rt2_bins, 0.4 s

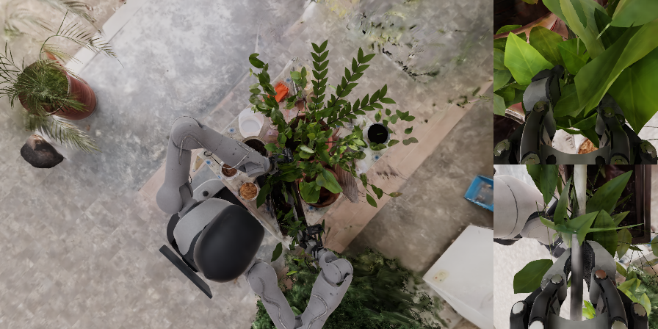R 232 -313 261, -4 60 -80, 67 -58 -46, 12. L 419 -20 230, 40 -47 -79, -49 -83 25, 31. Camera 272 90 1388, 3 3 -100, 68 -73 0

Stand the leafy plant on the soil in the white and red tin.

0 128 128 128 128 128 128 255 128 123 92 128 129 114 187
